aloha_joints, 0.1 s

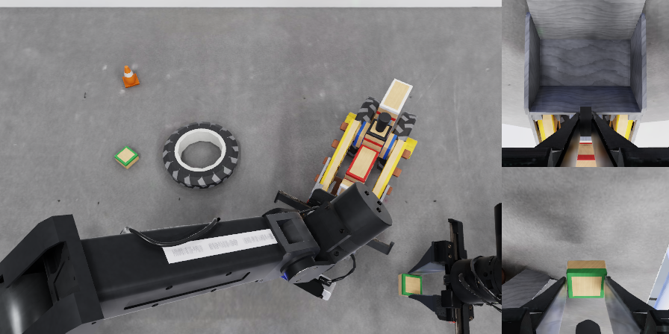R joints -8 66 34 -50 -27 87, 189 -248 55, 18 44 -88, -98 10 -15, 30. L joints -64 117 84 -15 -25 155, 300 -140 95, 63 -35 -69, 49 87 0, 9. Camera -3 2 716, 51 0 -86, 1 -100 1
[-1.113, 2.048, 1.469, -0.270, -0.441, 2.712, 0.10, -0.143, 1.158, 0.596, -0.880, -0.468, 1.515, 0.35]

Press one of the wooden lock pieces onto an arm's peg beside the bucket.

[-1.113, 2.048, 1.469, -0.270, -0.441, 2.712, 0.00, -0.265, 1.161, 0.559, -0.792, -0.644, 1.401, 0.00]
